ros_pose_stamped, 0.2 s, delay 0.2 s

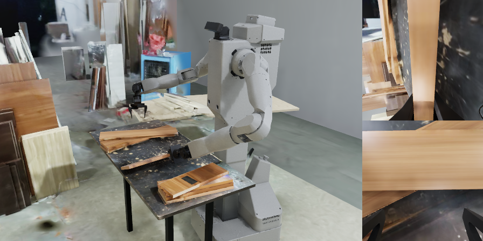R 505 -474 142, 10 52 -85, 98 -20 -1, 89. L 439 57 64, 22 -87 -45, -12 43 -89, 17. Camera 965 1701 912, -32 -88 -34, -94 34 0
right_pose: {position: {x: 0.5050, y: -0.4735, z: 0.1418}, orientation: {x: -0.744, y: -0.609, z: -0.209, w: 0.176}}
right_gripper: {position: 0.0893}
left_pose: {position: {x: 0.4390, y: 0.0574, z: 0.0644}, orientation: {x: -0.109, y: 0.844, z: -0.522, w: 0.062}}
left_gripper: {position: 0.0174}

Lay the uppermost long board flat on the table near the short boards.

right_pose: {position: {x: 0.5050, y: -0.4735, z: 0.1418}, orientation: {x: -0.745, y: -0.610, z: -0.209, w: 0.175}}
left_pose: {position: {x: 0.4371, y: 0.0567, z: 0.0441}, orientation: {x: -0.104, y: 0.888, z: -0.445, w: 0.056}}
left_gripper: {position: 0.0410}
